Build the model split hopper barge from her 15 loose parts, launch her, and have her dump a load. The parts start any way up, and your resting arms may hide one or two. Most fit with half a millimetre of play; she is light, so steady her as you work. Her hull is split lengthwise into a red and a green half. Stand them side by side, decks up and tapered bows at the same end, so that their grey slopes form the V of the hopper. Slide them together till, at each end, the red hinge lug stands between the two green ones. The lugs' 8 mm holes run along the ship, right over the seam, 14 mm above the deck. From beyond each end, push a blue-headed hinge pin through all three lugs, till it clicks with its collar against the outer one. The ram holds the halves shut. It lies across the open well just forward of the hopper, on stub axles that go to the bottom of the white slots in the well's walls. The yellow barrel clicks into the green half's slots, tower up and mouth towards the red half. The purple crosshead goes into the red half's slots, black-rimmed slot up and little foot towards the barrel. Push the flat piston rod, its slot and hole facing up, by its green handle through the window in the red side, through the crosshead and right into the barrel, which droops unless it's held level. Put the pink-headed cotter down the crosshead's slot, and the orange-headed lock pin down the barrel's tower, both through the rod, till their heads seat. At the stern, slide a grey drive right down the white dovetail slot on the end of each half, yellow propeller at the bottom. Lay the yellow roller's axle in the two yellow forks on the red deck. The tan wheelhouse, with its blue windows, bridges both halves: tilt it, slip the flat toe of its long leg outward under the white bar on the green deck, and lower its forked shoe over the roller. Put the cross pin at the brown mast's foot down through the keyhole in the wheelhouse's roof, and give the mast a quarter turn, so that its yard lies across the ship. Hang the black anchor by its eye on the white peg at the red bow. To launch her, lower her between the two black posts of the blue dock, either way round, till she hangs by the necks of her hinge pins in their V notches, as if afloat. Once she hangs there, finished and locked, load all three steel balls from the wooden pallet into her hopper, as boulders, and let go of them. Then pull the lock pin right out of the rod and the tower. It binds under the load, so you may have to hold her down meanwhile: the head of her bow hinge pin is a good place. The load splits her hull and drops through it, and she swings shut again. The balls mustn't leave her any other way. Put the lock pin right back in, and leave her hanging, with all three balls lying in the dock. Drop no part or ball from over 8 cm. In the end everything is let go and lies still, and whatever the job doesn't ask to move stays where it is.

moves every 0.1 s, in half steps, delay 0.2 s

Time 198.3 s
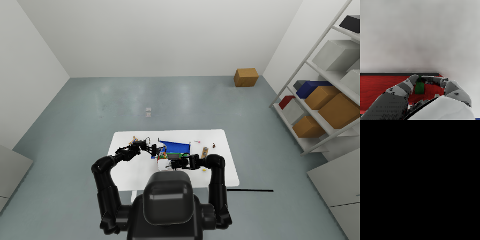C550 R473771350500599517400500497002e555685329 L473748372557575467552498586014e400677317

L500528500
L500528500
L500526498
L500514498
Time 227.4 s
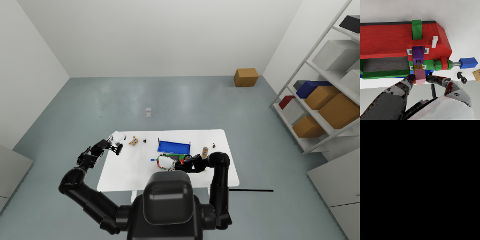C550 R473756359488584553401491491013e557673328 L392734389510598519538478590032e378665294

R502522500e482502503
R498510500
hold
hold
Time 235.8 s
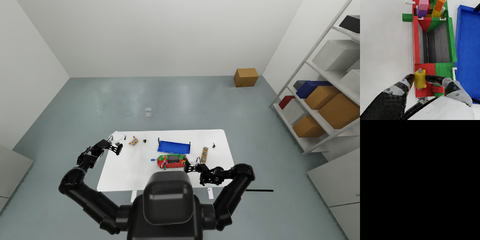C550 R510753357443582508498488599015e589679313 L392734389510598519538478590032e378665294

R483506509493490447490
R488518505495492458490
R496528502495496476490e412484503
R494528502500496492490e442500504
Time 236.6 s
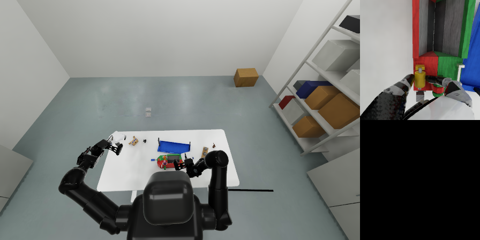C550 R509759359484599500492499600015e548654321 L392734389510598519538478590032e378665294

R504518500
R502520498e472504502
R502514498e472498498
R502510494
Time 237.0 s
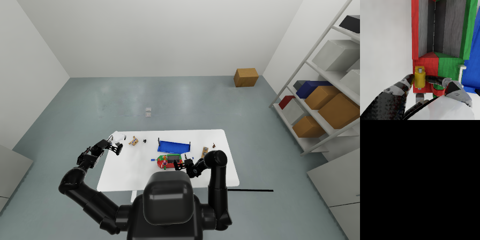C550 R509760359483599500493498600015e547655322 L392734389510598519538478590032e378665294

R500500500500500500490
R500500500500500500490
hold
R504504500
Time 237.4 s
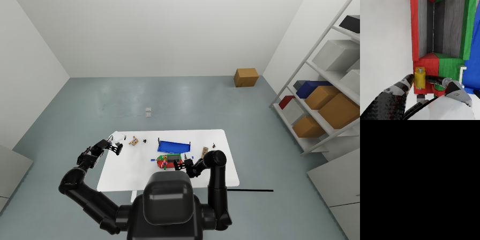C550 R508760360483599501492498600015e546655322 L392734389510598519538478590032e378665294

R504502500
R504502500
R508506498498500498490
R512510495496500494490
R508500496
R506490496e483480487
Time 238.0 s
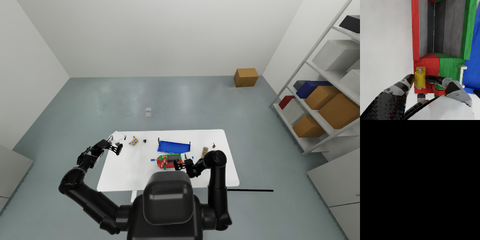C550 R509760360484599500492498600015e546655321 L392734389510598519538478590032e378665294

R504492496e483482489
R498494502
R498498500
hold
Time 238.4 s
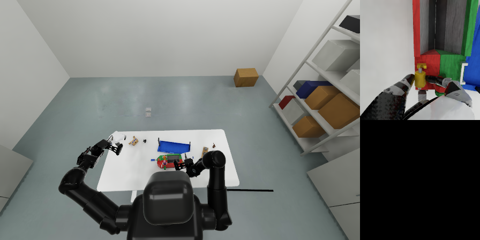C550 R510759359485599499493500600015e544653320 L392734389510598519538478590032e378665294

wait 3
R500500502
R498500504500498500490
R498506504
R500512504
R502516502
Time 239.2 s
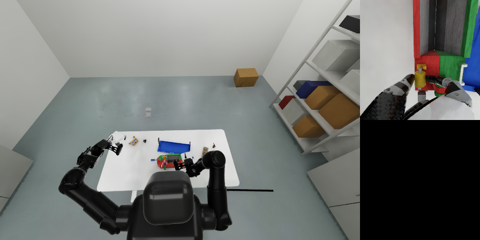C550 R509759359485599499492500600015e544653320 L392734389510598519538478590032e378665294

R500518500e484510505
R500512500e486504501
R498504500
hold
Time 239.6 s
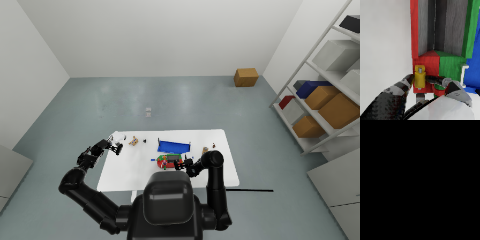C550 R510762360485599499492500600015e542654321 L392734389510598519538478590032e378665294

hold
R500500500500500500524 L505510510500500506540
R500500500500500500524 L509520519499502512540
R500490500500500500515 L522542537498506530525
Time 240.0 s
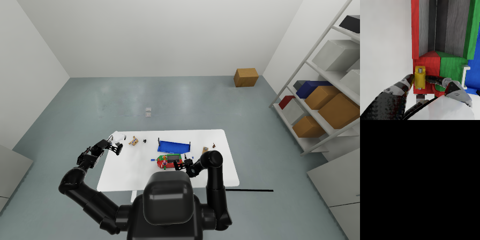C550 R509762359486599499492500600015e542654321 L392734389510598519538478590032e378665294

R502478500500500500505 L529560552499508544508
R520458507502498500500 L548578567503514554505
R535444514 L552590575506518562500
R572444528506496500506 L550590565505518548500
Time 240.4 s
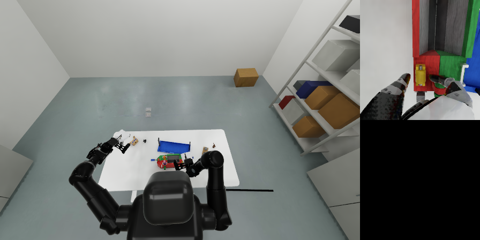C550 R510760359486599499491500600028e543652319 L394742398486597521544487589071e387667305

R600450538510492499506 L545586551504514530500
R614460541510492499500 L520568527503506516500
R612462543512490499500 L511554509
R616464543514490499500 L500526502
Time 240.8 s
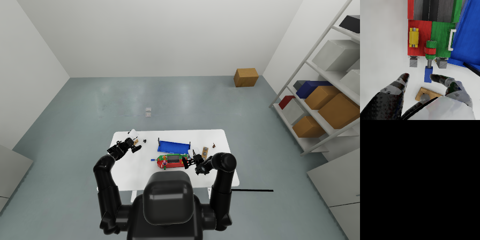C550 R526751365488599502485496599031e555645313 L401758410460588528554498584071e401678318

R616464543514490499500 L500510500
R617464545514490499500e595512458 L502502500
R617464545514488497500e595520458
R626468544512492499500
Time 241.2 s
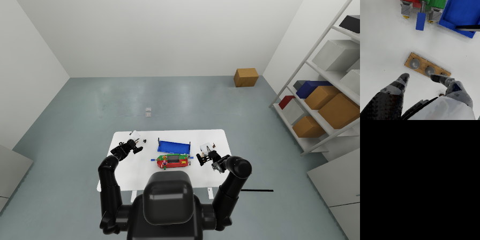C550 R550744373491599509474489596031e569644307 L402763411459587528555499584071e404683320

R626472542512494499500
R612476535510496497500
R598482528506496496500
R569488520e537530488
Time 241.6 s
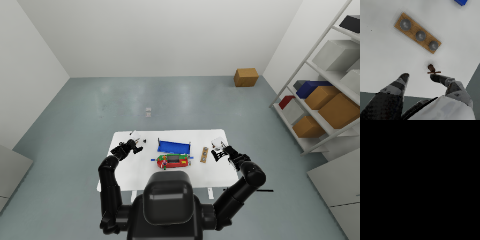C550 R573737382492598517466481592031e583648301 L402763411459587528555499584072e404683320

R549494513e529524490
R530502502
R512504499
hold
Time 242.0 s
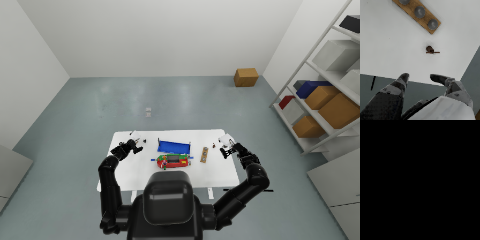C550 R585735386493598519464480591031e589652299 L402763411459587528555499584072e404683320

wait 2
L498512502
L496522504
L494536502
L494540504
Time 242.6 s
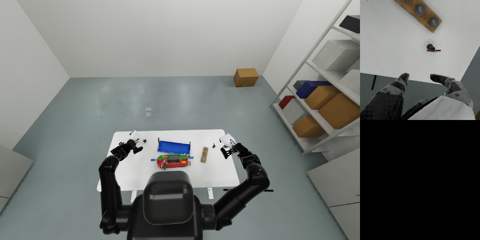C550 R586735386493598519464480591031e589653299 L401764412459587528555499584072e404685320

L494534502
L496526500
L500512500
L500506500
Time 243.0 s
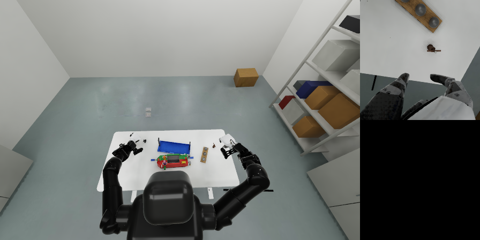C550 R586735386493598519465480591031e589653299 L400770412459587528555499584072e406691320

L500500502500500498460
L500500500500500498460
L500500500500500500460
L500500500500500500460
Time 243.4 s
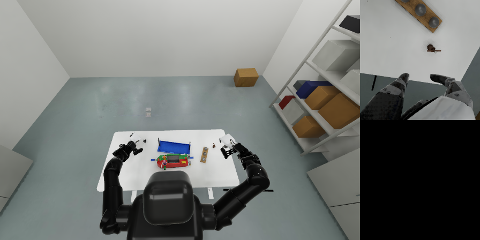C550 R586735386493598519465480591031e589653299 L400772412459587528555499583059e406693320

L500500500500500500460
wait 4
L500488500
L500476500
L510452497498498496490
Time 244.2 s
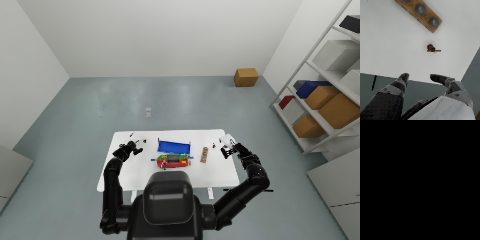C550 R586735386493598519465480591031e589653299 L400772412460587528555499583059e406692320

L518434495498496492490
L541412488497492482490
L559400480494488474490
L576398475490486465490
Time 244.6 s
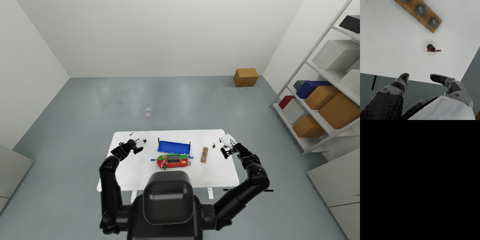C550 R586735386493598519465480591031e589653299 L404764410463590524553499585059e403683320

L584404471490484461490
L594424466488482459490
L603440460487480457490
L609462457485480453490
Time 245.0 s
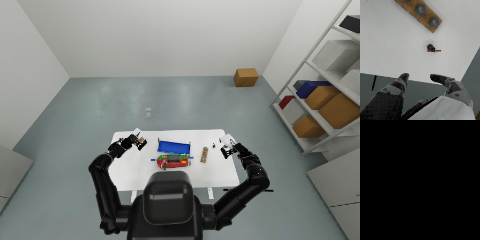C550 R586735386493598519465480591031e589653299 L418748404482597514544495590059e400669316

L609476455485480451490
L609490453483480451490
L609498451481480449490
L609504451481480449490
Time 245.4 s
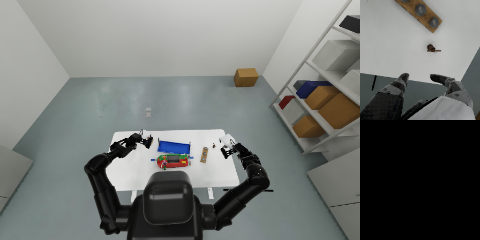C550 R586735386493598519465480591031e589653299 L443738395519598502525493596059e398666314

L609504451481478451490
L611506449481480453490
L616508445483482453490
L614512445483482457490
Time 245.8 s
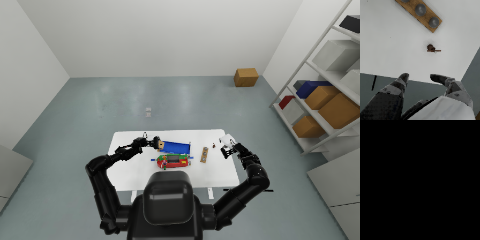C550 R586735386493598519465480591031e589653299 L466737385554584496508499600059e397670315

L614516445482484459490
L616520445484488463490
L616524443486488467490
L599534450487492475490
